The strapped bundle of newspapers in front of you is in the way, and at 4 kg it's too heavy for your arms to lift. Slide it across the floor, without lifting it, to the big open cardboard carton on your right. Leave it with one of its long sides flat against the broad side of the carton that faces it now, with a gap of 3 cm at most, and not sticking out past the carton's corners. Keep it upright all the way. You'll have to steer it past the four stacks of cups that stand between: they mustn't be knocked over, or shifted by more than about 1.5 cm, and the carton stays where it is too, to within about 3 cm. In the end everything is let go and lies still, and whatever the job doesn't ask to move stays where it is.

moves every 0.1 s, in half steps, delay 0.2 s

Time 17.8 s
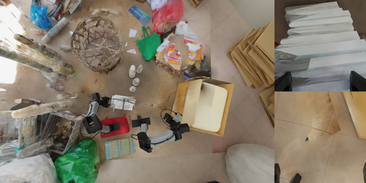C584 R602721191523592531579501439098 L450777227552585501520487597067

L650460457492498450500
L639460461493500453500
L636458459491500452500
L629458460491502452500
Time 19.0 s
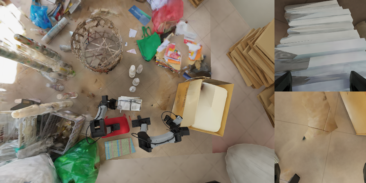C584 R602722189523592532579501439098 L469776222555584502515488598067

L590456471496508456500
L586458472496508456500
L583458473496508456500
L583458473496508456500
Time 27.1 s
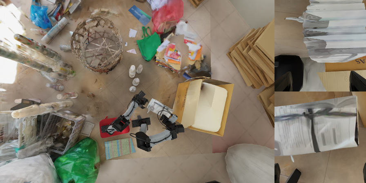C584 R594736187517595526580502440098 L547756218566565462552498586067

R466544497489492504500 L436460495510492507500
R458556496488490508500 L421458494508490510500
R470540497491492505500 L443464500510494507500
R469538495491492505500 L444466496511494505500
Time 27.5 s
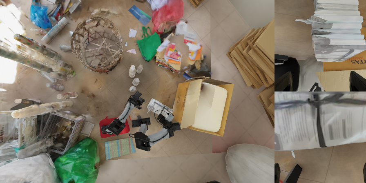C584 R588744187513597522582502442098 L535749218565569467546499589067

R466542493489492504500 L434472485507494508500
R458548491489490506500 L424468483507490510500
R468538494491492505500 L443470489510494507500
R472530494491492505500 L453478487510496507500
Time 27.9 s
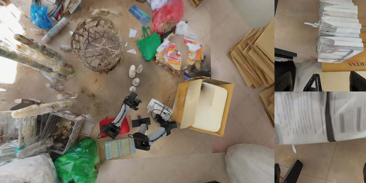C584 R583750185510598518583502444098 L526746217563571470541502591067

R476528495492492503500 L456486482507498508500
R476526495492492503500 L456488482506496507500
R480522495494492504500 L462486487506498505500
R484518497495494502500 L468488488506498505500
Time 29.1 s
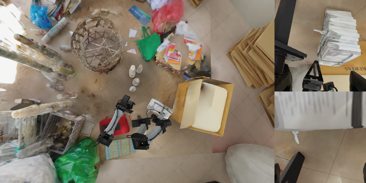C584 R575759183507599512585501447098 L513741213560576475534504594067

R497502501 L494496495506502501500
R497502501 L494496495506502501500
R496504500 L494496495506502501500
R496504500 L495496497506502501500
R497502501
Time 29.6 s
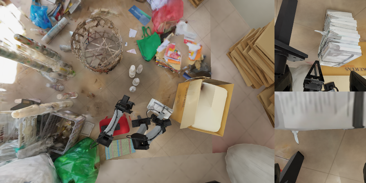C584 R575759183507599512585501448098 L512741212560576476534503594067

hold
hold
hold
hold
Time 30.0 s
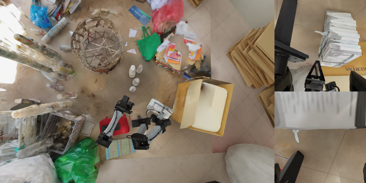C584 R575759183506599512586501449098 L512741212559577477535502594067

hold
R506516516
R510530531
R504554524502502501500
R494570508503506503500
R485578495502508505500
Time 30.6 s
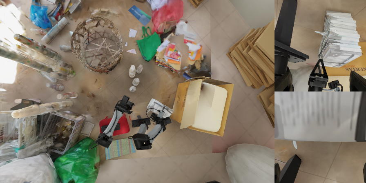C584 R578765187509599513588498452098 L512741212559577477535502594067

R478580494504506506500
R494550522506506505500
R510518551509506504500
R516500547508506502500
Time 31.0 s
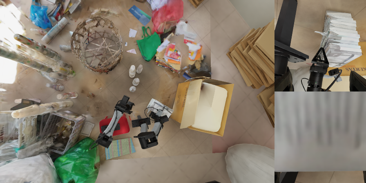C584 R577776187509599513587499452098 L512741212559577477535502594067

R532480550517510497500
R547466566529506489500
R555458576536504488500
R562450586542504486500
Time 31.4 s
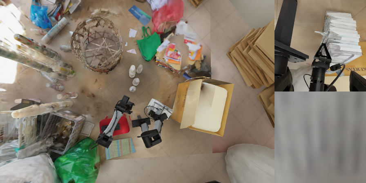C584 R576778189506599511586500449098 L512741212559577477535502594067

R565448612544518481500
R570448638546534477500
R568448629546530477500
R573448624542536476500
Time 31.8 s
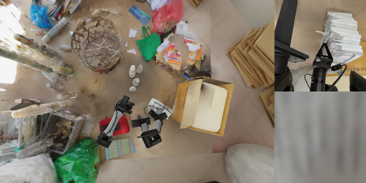C584 R576778194509599513583500444098 L512741212559577477535502594067

R575448623539538472500
R580448627538544471500
R577446609537536473500
R583444607535538472500
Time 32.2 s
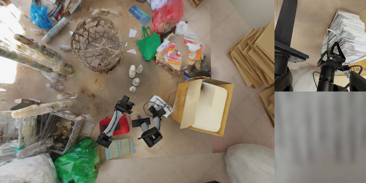C584 R577779204517597517573499432098 L512741212559577477535502594067

R589442607532542469500
R595442614533550467500
R592438600532542469500
R599436596531544466500
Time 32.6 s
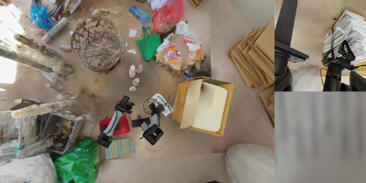C584 R578780212524596518563499422098 L512741212559577477535502594067

R603438596530548463500
R601438587528542464500
R607436587528548462500
R611436589527552460500
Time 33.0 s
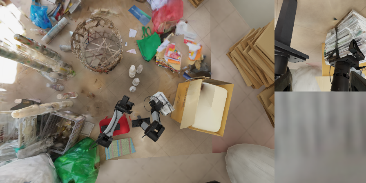C584 R580780218529594517555499416098 L512741212559577477535502594067

R607436578525546461500
R615436580526552459500
R621436581526558455500
R616436569523552455500
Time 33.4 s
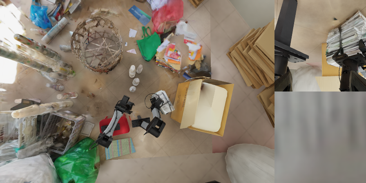C584 R583781225534593515545499411098 L512741212559577477535502594067

R624434566522558453500
R631436565518564451500
R623436553517556453500
R631434550517560448500
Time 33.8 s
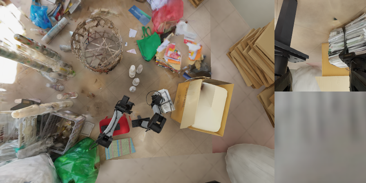C584 R588782232541591511531498405098 L512741212559577477535502594067

R636438543515564448500
R625438534512558450500
R632438528511562448500
R638440522507564446500
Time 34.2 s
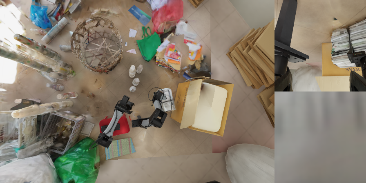C584 R596782241549587505513498401098 L512741212559577477535502594067

R648444518506570443500
R633442504507560448500
R634442496505560447500
R632444486499558449500
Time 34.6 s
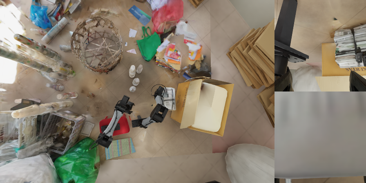C584 R604782247556583495495498400098 L512741212559577477535502594067

R639448485500562447500
R634448476499558449500
R630448468500554452500
R620450461499550455500
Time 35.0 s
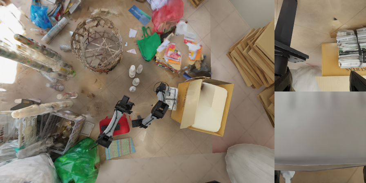C584 R611783251560579486482496402098 L512741212559577477535502594067

R611450455496546456500
R600452451497540459500
R591452447496534461500
R560464462498526471500
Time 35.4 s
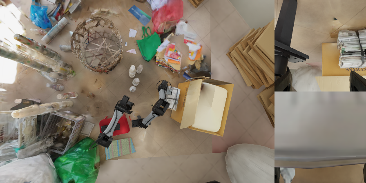C584 R616782253562576481473498404098 L512741212559577477535502594067

R533474476498520477500
R509482486499514484500
R487490499500510491500
R468504498498500486500
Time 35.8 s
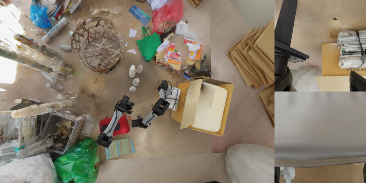C584 R616782253563575479471498404098 L512741212559577477535502594067

R453516498496492480500
R452520480489488471500
R468510465487490461500
R491522454486494458500
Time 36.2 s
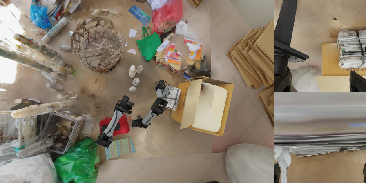C584 R608786254568571483476500403098 L512741212559577477535502594067

R503540451484496458500
R508560451480500467500
R505570447476502476500
R506556459482502481500
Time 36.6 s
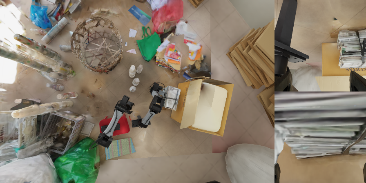C584 R607793250582556486480504402098 L512741212559577477535502594067

R506528472487502485500
R506522474488502488500
R505520476492502490500
R504526473492504490500
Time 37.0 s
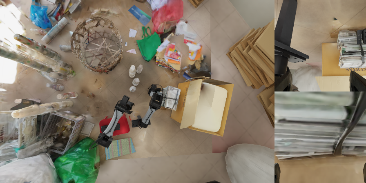C584 R607802246585550484481501402098 L512741212559577477535502594067

R502524472491504491500
R503520475491504491500
R504514482493502490500
R506512483495502491500
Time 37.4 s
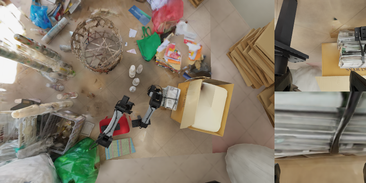C584 R607806244586548483480499402098 L512741212559577477535502594067

R504514482495504491500
R503514479493504492500
R504508482494504493500
R507500490496504494500
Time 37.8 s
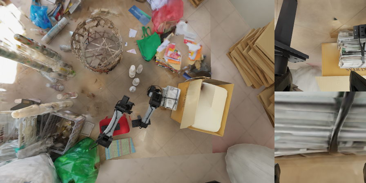C584 R607808243587546482481499402098 L512741212559577477535502594067

R507496494498504495500
R507496494498504495500
R507496494498504495500
R507496494498504495500
R507498494498502495500
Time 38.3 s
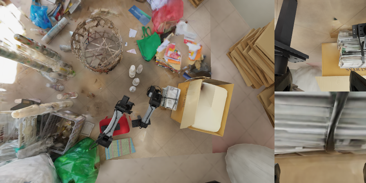C584 R607809242587546482480499402098 L512741212559577477535502594067

R504500495
hold
hold
hold
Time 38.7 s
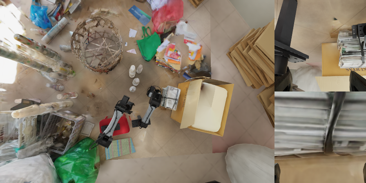C584 R607809241588544481480498402098 L512741212559577477535502594067

hold
hold
hold
hold
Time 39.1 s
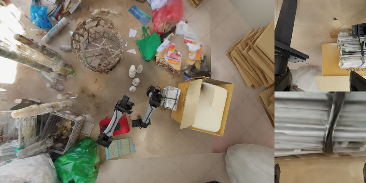C584 R607809242588543481480498402098 L512741212559577477535502594067

R513502495500498500500
R526504488501494503500
R532504473494492504500
R530510459486488507500
R531508466486492507500
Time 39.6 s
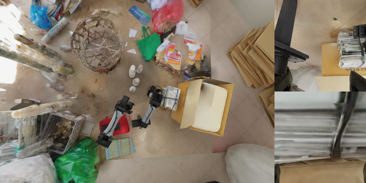C584 R612807242590541485481505402098 L512741212559577477535502594067

R533508471483494508500
R542494467489506499500
R557478458496516494500
R564468452501524489500
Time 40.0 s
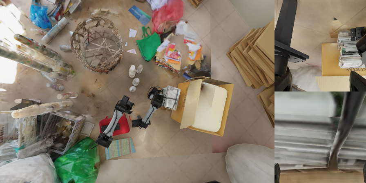C584 R614808241590541488486501401098 L512741212559577477535502594067

R566460449500528485500
R578460455500528485500
R591460456500530487500
R597460457500532487500
